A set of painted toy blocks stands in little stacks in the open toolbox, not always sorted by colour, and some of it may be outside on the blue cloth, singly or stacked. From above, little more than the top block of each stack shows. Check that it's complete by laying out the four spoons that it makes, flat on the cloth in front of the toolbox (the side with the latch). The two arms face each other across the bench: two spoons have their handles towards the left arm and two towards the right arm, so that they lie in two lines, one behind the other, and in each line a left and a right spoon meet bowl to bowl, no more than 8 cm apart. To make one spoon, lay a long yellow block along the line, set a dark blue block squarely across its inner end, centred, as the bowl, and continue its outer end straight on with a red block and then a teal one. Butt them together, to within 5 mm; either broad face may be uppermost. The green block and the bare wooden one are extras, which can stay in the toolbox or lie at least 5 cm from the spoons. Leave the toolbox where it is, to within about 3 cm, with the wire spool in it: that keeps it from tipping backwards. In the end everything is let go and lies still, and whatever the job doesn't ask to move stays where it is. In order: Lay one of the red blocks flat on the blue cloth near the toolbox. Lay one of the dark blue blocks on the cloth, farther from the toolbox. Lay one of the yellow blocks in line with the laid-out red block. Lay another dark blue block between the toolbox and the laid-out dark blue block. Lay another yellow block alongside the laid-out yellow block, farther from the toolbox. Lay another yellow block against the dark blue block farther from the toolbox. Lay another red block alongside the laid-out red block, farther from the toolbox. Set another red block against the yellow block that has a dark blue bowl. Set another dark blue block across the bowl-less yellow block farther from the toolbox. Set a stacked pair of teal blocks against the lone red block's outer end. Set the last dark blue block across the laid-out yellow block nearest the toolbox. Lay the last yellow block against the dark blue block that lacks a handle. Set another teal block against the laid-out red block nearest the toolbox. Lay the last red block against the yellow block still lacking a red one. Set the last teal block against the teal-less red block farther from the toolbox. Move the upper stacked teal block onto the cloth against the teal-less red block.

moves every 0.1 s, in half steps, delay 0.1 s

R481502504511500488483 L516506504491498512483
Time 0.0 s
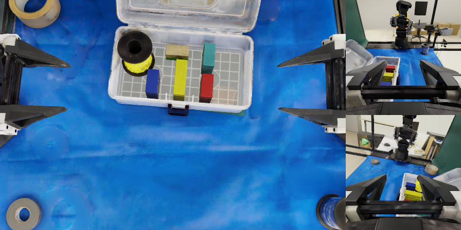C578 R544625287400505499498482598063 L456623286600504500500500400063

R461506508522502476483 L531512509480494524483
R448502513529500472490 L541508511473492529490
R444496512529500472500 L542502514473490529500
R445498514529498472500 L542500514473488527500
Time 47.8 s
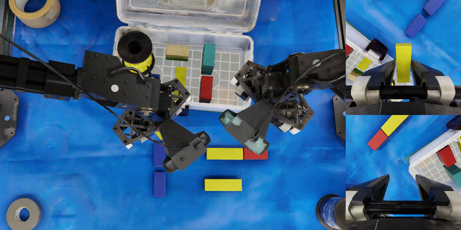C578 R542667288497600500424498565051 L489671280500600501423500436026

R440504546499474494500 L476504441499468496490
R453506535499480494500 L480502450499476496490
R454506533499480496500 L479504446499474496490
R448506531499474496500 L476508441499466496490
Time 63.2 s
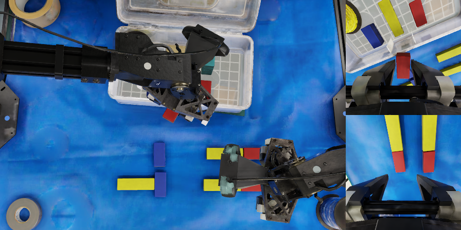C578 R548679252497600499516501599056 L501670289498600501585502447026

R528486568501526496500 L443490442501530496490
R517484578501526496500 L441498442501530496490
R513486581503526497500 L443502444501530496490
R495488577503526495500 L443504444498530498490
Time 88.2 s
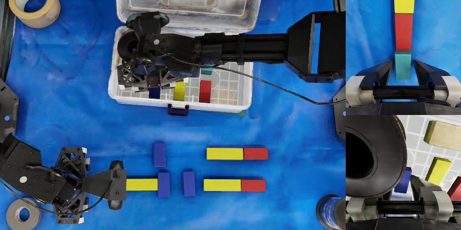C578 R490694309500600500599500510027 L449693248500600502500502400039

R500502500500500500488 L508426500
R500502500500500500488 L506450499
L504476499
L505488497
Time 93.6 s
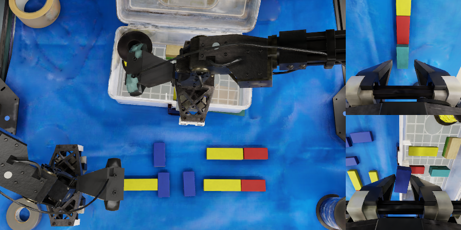C578 R509666294497600500503500600027 L450683248502600500500500400039

R526512477501456496490 L483494513502486502514
R524514475500456498490 L464488525501472504514
R522514474500456498490 L451484546501464504508
R520514474501458496490 L449482562502462502500
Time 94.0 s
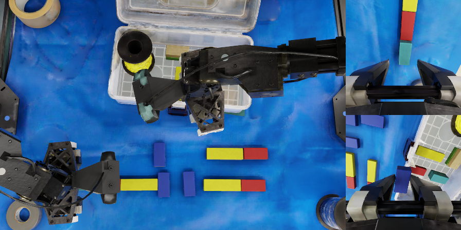C578 R512667289497600501475499597027 L447681250502600500510500400052

R517512481501472496490 L464490551502472502500
R514512483501476496490 L475492558502476502500
R514512483499472496490 L482492570502474502500
R514514483499472496490 L487490577502472502500
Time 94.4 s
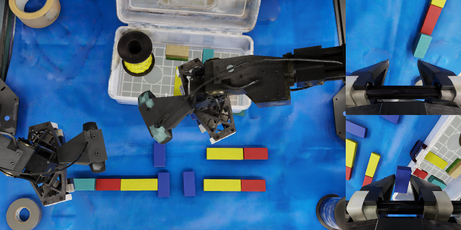C578 R513667286497600501455498589027 L443678260502600500527500404053

R513512480500472498490 L506490575502472502500
R511514478498472498490 L523490571502474502500
R511512478499472496490 L534488569502474502500
R511524478499472494490 L549482562500472500500
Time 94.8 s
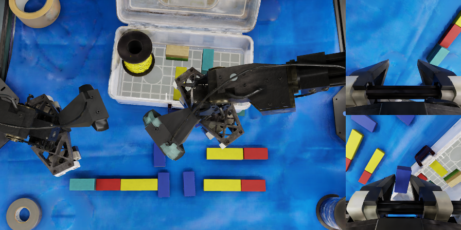C578 R514667282497600500439498579027 L444676273501600501544500410053

R511534478499470494490 L557484558500472502500
R511542480500470492490 L558486554500474502500
R509544479500470492490 L560486551500474502500
R509544479500470492490 L566486546500472502500
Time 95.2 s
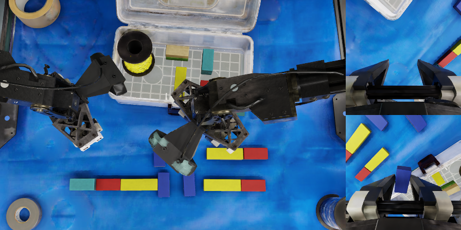C578 R514669278497600500425497566027 L454672283501600501558500419053

R507540477500472492490 L566486542500472500500
R503538478502472492490 L570490543500472500500
R499536477501470494490 L575494540500472502500
R495532478501472496490 L571498539500472502500
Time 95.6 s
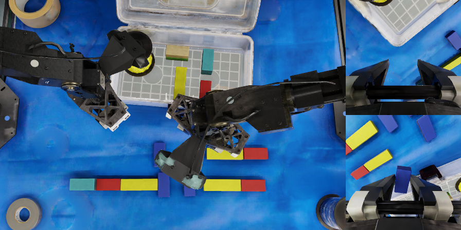C578 R514673275498600500414498550027 L465670291501600501571500429053

R492532480499472496490 L572500537500472502500
R492532480499470496490 L576500536500470500500
R494532482499472494490 L573500533500472500500
R492534480499470494490 L573500533500470500500
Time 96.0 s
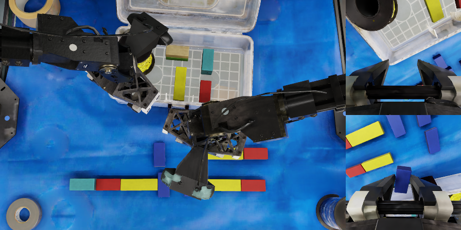C578 R513675271498600500406498533027 L478670298500600501582500443053

R491538477501466494490 L576500534500468500500
R494532480501472496490 L562500526500476500500
R492534480499468496490 L558504525500474500500
R488538479499464494490 L562508524500468500500
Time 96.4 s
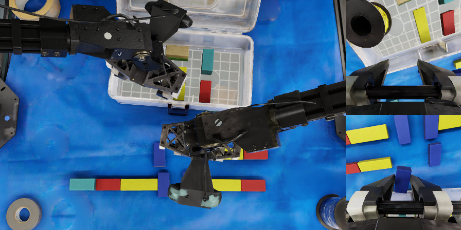C578 R512679268498600500401498513027 L489671303500600501591501458053

R491542486499464494490 L562516526500464500500
R498542491501466496490 L556520523500466500500
R501540496501482496490 L549522521500466500500
R506540499499494496490 L541522518500466500500
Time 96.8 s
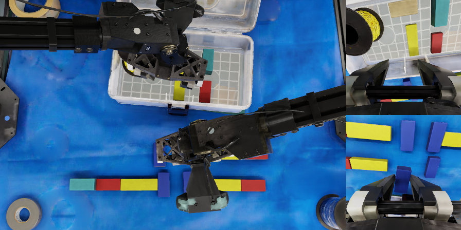C578 R510682266498600500400498491027 L499674307499600501597501478053

R510540500499498494490 L532522513500466500500
R512540501500500492490 L528520511500466500500
R514534501500502492490 L519510508500478498500
R514528501500502492490 L511510507500490498500
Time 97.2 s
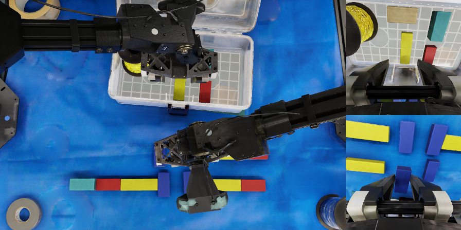C578 R509685265497600500401497489027 L503679309498600500600502497053

R516526502500502492490 L505512503
R514526503502502492490 L505510503
R514526503502502492490 L503512503
R514524501500502492490 L500516502
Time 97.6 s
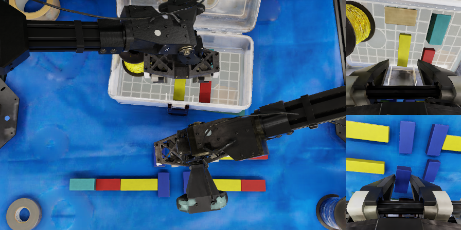C578 R509686265497600500401497489027 L505681309499600500600501499053

R512518501499500494490 L498512502
R508510502 L496514501
R504506501 L494516501
L494514501
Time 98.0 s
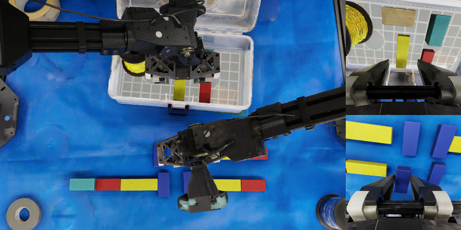C578 R510688265500600500401500489027 L505682309500600500600500499053

L494508501
L494506501
L494504501
L494504501
L494504501
L496504501
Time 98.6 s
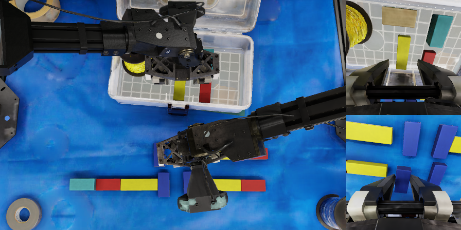C578 R510689265500600500401500489027 L505683309499600500600501500053

L498502502
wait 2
R500516498 L497514497500512500500
R501530494 L493526494500524500500
R503532495 L493536494500520500500
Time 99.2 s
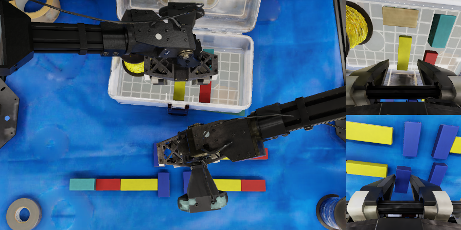C578 R511690265501600500401501489027 L504685309499600500600501497053

R501526494 L497538493500510500500
R501514494 L499536494
R501508494 L501530496
R501504494500498500514 L501518496
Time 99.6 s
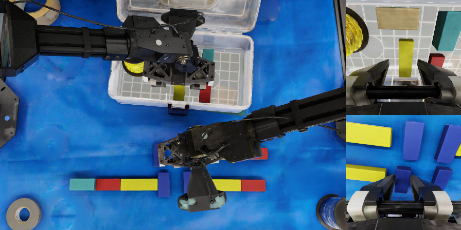C578 R511694265501600500401501489027 L504691309499600500600501492053

R501504494500498500512 L501508496
R501504494500500500508 L499502494
R501504494 L499502496
R497472495500500502500 L501500496
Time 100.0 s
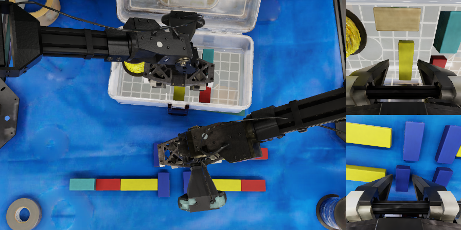C578 R511694265501600500401501489037 L504693309499600500600501491053

R491442494499500506500
R485414495500500508500
R481424492500500510500
R483450494498500510500 L500500498500500500461
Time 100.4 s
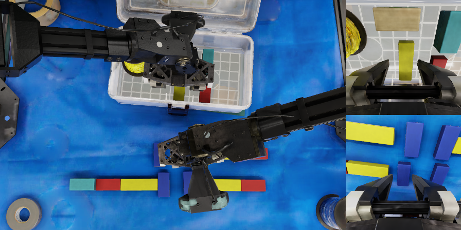C578 R511688265501600500401501489037 L503693309499600500600501491053

R487472495498500508500 L500502498500500500461
R487478495499500506500 L500502498500500500475
R489478495 L500502498500500500489
R487478495498500508500 L500502498500500500489
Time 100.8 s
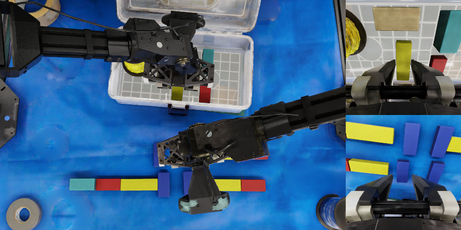C578 R511685265500600500401500489037 L504693309499600500600501491026

R491484496 L500502498500500500489
R508482502500502502514 L504472499500500498490
R527482508500502498514 L510442500501500496490
R536482512500504498508 L514424501502500492490
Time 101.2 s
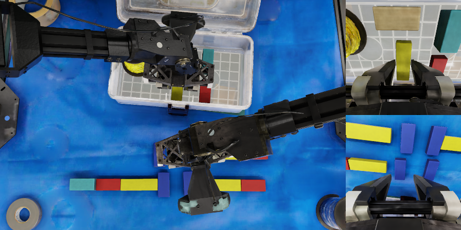C578 R510682265497600499401497489046 L503693309498600500600502490026

R556484525501506496500 L520402504503500488490
R568480534501506496500 L518392504502500490490
R557486531501506496500 L513410505502500492490
R557488538501506496500 L511414505502500492490
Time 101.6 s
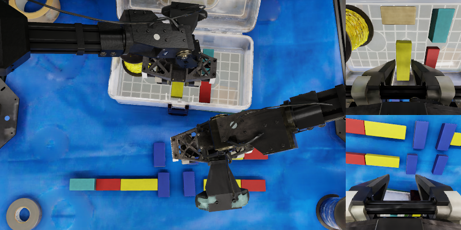C578 R518677267497600499401497490050 L504682308498600500600502490026

R566492546501506496500 L509412504502498492490
R569490546501506496500 L511408505502498492490
R569488550501506496500 L501432494502512492490
R570490553501506494500 L491458484501522494490
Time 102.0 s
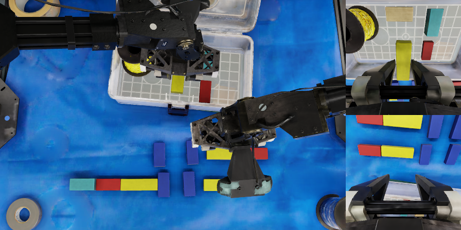C578 R527673273497600500400497493050 L503672308498600500599502489026

R570492555501506494500 L484474478501528496490
R566500562501506494500 L478482470501530496490
R564508570501506494500 L473482463501532496490
R557514564502506492500 L475482466501528494490
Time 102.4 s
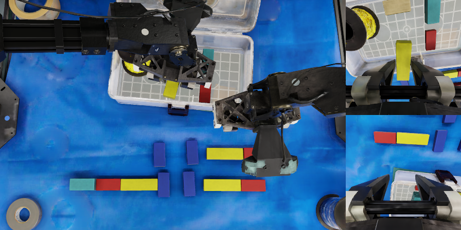C578 R537669281496600500400496496050 L500671304498600500596502473026

R543514571502506492500 L474482461501530494490
R531516579502506492500 L472484461501532496490
R524518575501506494500 L475484466501530496490
R504518573499506494500 L475484466501530496490
